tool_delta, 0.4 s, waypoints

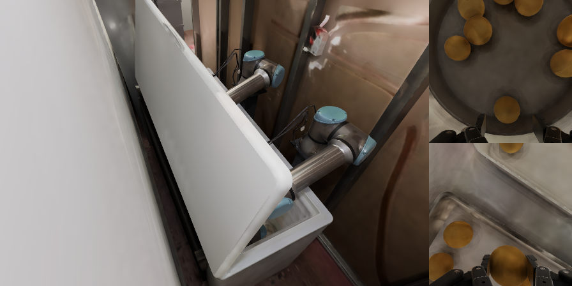R -48 1372 824, 0 100 0, 54 0 84, 49. L 91 1390 343, -8 100 -3, 93 6 -37, 63. Camera 1471, 0 75 66, 100 0 0

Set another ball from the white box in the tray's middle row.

R392495503500500476460 L500500500500500500499
